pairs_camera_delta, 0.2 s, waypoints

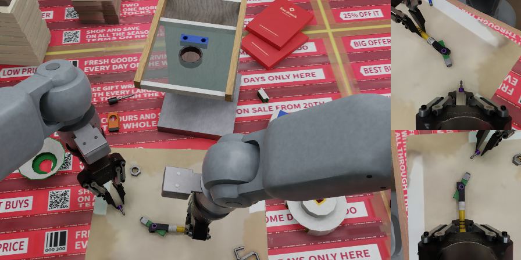R -16 198 847, -24 47 85, 10 -86 51, 11. L -157 150 875, 19 72 67, -81 50 -30, 16. Camera 840, 0 -51 -86

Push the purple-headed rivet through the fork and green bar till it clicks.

R: position x=+0 y=+0 z=+0 grip=-11 | L: position x=+1 y=+4 z=+2 rotation rx=-0.1 ry=-0.3 rz=+0.2 grip=-16
